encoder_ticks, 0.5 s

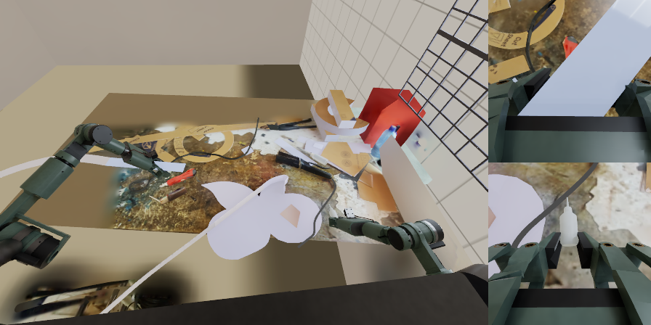R joints 77 -86 -79 -110 11 63 11, 454 -422 29, 56 -3 -83, -6 -100 0, 22. L joints 46 80 -72 -64 -47 75 35, 719 275 108, 23 -44 -87, -88 -47 0, 56. Torso joints 668. Base. Head -6 49. Camera 107 -7 821, 66 -7 -75, -10 -99 1
2921,1064,1146,798,2169,2764,2176,22,2577,2953,1227,1316,1514,2898,2446,56,668,0,0,2048,1984,2603

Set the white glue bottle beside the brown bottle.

3098,1100,1170,744,2215,2996,2123,0,2587,2965,1236,1252,1505,2928,2446,57,668,0,0,2046,1984,2602
